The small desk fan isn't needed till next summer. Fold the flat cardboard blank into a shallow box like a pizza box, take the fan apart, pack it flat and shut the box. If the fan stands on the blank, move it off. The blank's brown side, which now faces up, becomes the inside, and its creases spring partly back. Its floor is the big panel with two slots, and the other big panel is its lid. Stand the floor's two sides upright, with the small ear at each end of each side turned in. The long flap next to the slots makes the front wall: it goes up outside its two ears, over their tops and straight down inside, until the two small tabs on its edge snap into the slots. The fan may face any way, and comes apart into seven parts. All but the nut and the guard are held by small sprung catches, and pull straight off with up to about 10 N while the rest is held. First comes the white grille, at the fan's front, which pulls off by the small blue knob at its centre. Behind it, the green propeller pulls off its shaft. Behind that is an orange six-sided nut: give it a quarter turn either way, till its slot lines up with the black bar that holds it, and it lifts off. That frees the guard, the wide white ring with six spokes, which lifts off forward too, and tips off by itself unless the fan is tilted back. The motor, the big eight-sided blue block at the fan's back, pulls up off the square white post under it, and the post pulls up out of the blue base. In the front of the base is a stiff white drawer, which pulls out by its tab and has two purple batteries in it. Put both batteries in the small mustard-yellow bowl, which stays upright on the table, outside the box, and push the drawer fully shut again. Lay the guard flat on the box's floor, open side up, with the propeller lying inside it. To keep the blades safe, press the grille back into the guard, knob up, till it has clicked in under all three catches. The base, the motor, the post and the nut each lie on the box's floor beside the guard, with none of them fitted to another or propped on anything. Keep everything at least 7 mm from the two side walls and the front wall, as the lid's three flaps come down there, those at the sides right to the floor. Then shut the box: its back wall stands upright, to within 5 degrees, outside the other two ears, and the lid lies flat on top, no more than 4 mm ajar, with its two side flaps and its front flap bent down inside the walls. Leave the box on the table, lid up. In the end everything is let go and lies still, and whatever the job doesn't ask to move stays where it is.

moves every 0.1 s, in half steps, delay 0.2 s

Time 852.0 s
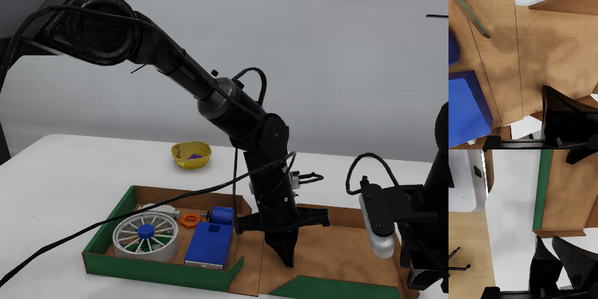C527 R564593340500598519511481598022 L527606361526596492594473481000

R526512464521522526500 L517438523516530489500
R523516459512532540500 L525450536524548485500
R520518455506542552500 L534454548529566484505
R508518458498542562500 L538462560533574481510
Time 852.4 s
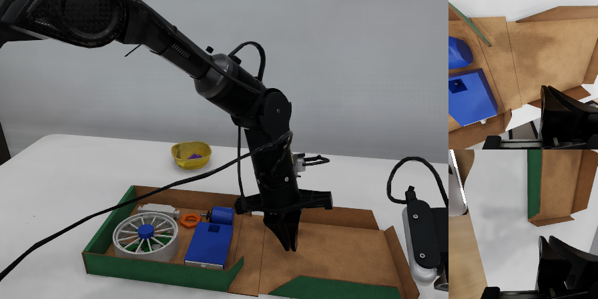C527 R573594339496591542521460589011 L528598362526596492591472469005

R500520457495542566500 L534474561535574481508
R496518460491538569495 L528488558533574483508
R498514468493536569495 L529490555531574484506
R499512472494532573492 L533488555533574481508
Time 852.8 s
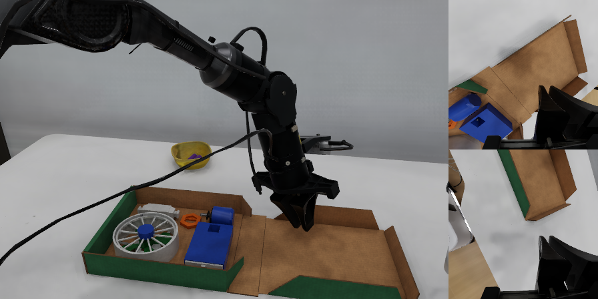C527 R577595336480584550555467577009 L533594369533594495568473431015

R496512470494528575500 L535486552531574482506
R491510473494516552500 L532486551531574482509
R483508477494504530500 L530486551531574484506
R482508479494498511500 L530486551531574484508
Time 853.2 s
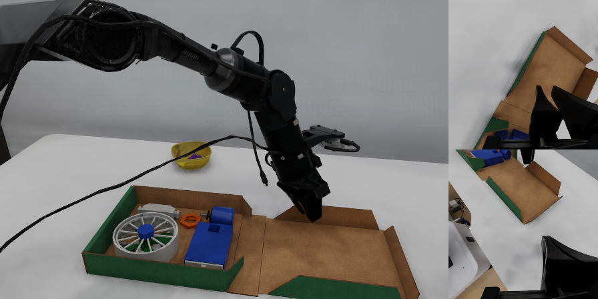C527 R580596335461572558577491563000 L539594377539592495530482406026

R482508479493496507500 L530484551531574484506
R484508481493498505500 L519486535520550488500
R484510481493498504500 L508488519511526492500
R487508484493498504500 L502488510503506495500
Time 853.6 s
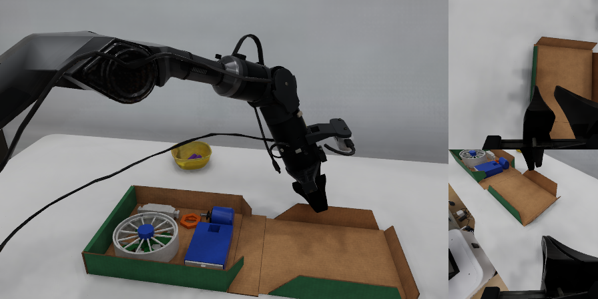C527 R580595335457569559579496562000 L544593384544589492488497401035

R487508486493498504500 L504488507
R489506488494500501500 L504488507
R492504491 L502488508
R497502496 L502488508
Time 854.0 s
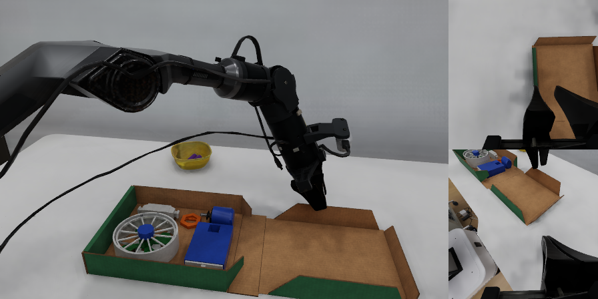C527 R579596333456569557578498562000 L544594385545589490481499402036

L502490508
L502490508
L503490506
L503492504
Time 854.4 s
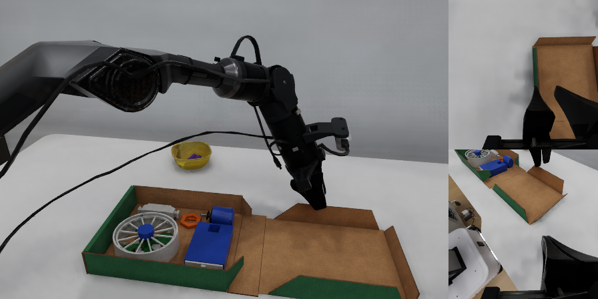C527 R578597332455570556578500563000 L544593385545589490481499402036

L502494502
L502494502
L502496502
hold
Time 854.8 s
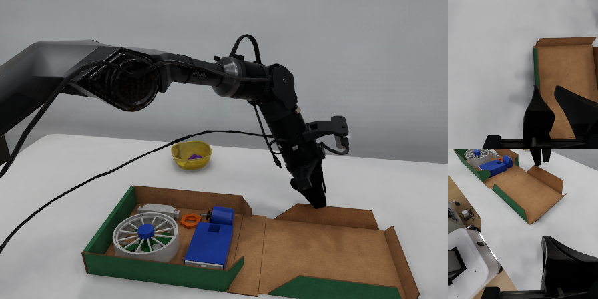C527 R578597332456570556578500562000 L544593386545589491481499402036

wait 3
L500516502500498500500
L501530506500494500500
L502540508500494500500
L499552504
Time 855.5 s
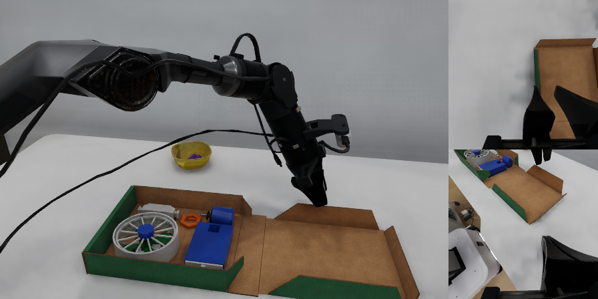C527 R578597333456570556578500562000 L545592386547588492482500402036

L494556501496498503500
L494550501
L496540503
L496534503
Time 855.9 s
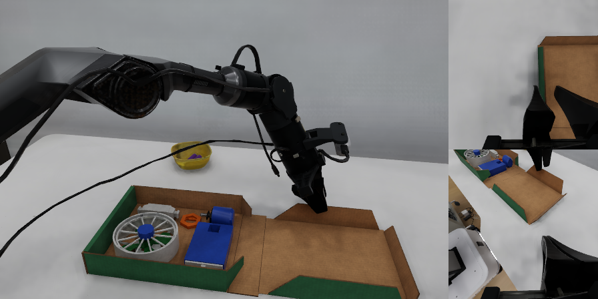C527 R578597333456570556578500562000 L545597387547588493484501401036

L496526501
L498520500
L496518499
L496516499
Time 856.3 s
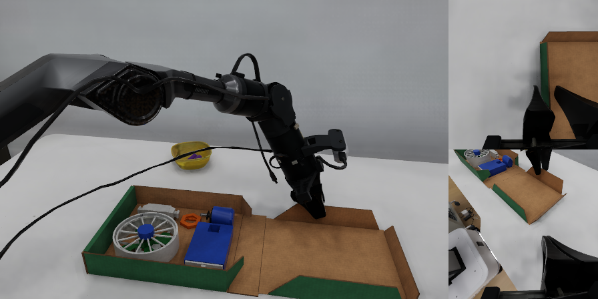C527 R578597333456570556578500562000 L545600388547588493484501401036

L495518497
L495518497
L495516497
L496510499
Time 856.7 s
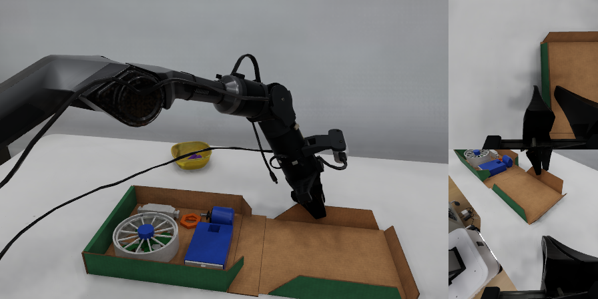C527 R578597333456570556578500562000 L545601388547588493484501401036

hold
hold
L500502498498500502464
L500502498498500502464
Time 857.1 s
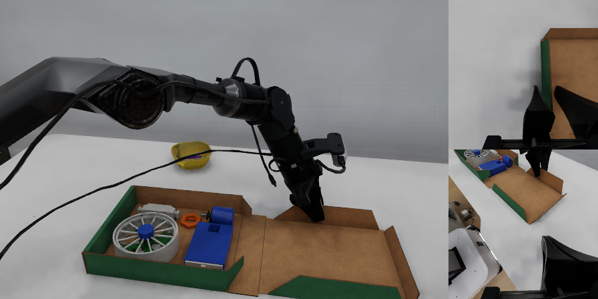C527 R578597333456570556578500562000 L545602388547588492484500401036

L500500498498500502479
hold
hold
hold
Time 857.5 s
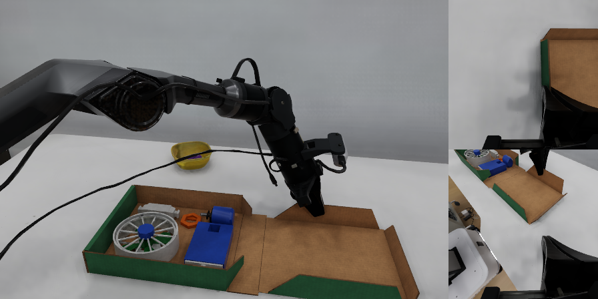C527 R578597333456570556578500562000 L545602388547588492484499401002

hold
hold
hold
hold
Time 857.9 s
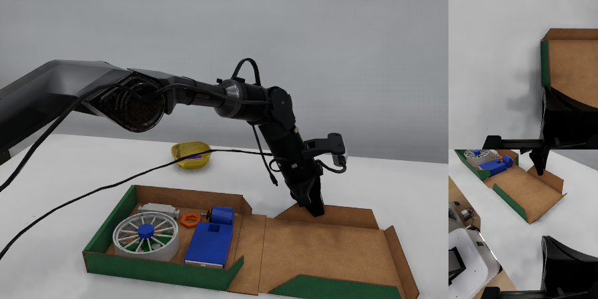C527 R578597333456570556578500562000 L545602388547588492484499401002

L496486501499500484498
L492470500496500470498
L486460503496500458498
L487452509494498450498
L486450511494498450498
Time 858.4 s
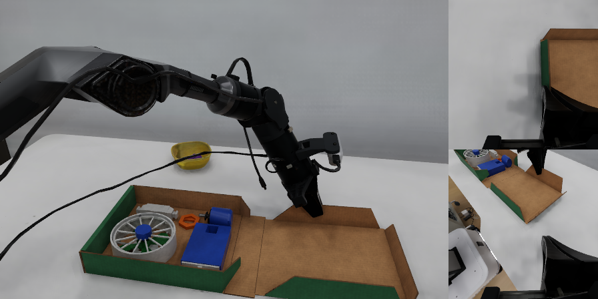C527 R578597333456570556578500562000 L544600386553584490483499402002

L484450511494498450498
L490462512497496466498
L496474513500496480498
L500482512500496492498
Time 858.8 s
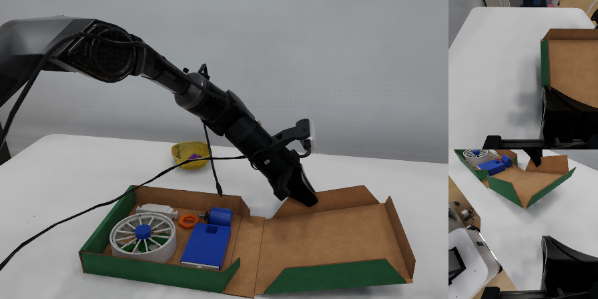C527 R578597333456570556578500562000 L541594387572568486482499402002

L500486508
L501486506
L501486506
L501488506
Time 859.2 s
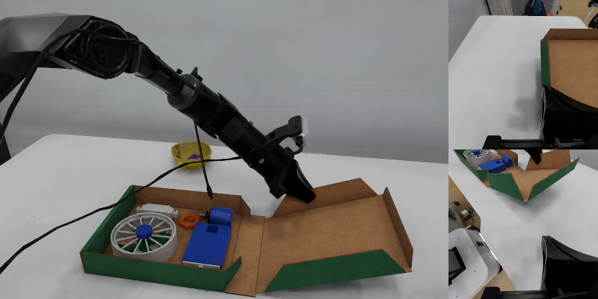C527 R578597333456570556578500562000 L541593388575564487483499401002

L501490506
L501490506
L501492504
L500496502
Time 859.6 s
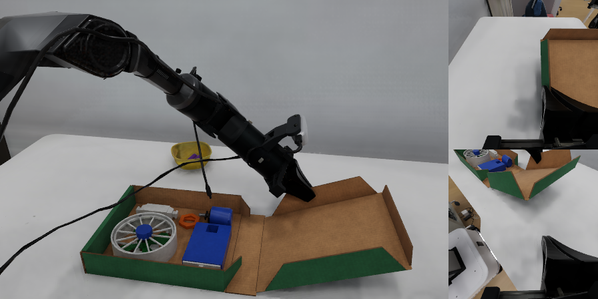C527 R578597333456570556578500562000 L540593388576564487484499401002

hold
hold
hold
R483504516502498502500
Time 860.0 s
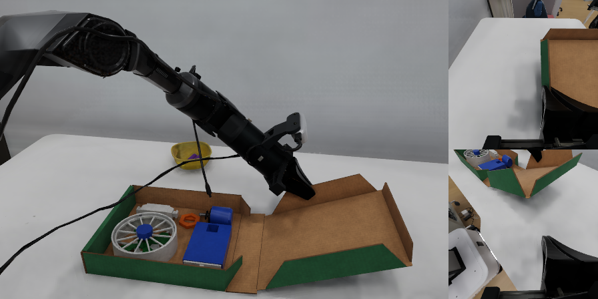C527 R578597333456570556578500562000 L540592389576563487484499401002

R466508533
R452510546505498505500
R444510550505500507500
R442508548506500509500
R442506548506500509500
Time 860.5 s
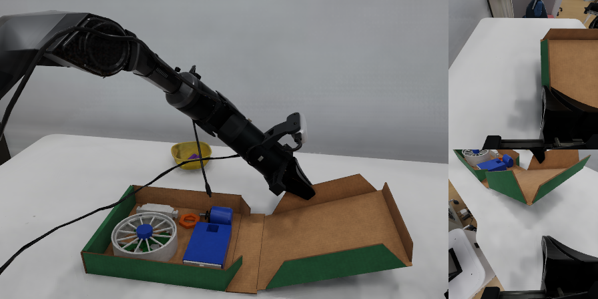C527 R574598338455570556577498564000 L540592389576563487484499401002

R442502546506498509500
R442500548506498509500
R464498536505500507500
R484498522503504506500
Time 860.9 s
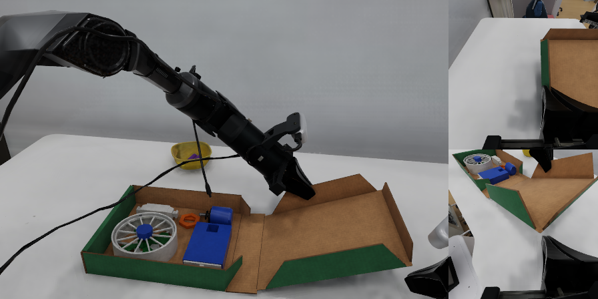C527 R564599345452567557575499566000 L540592389576563487484499401002

R498500509501504504500
R499500506
R499498504
R499498504
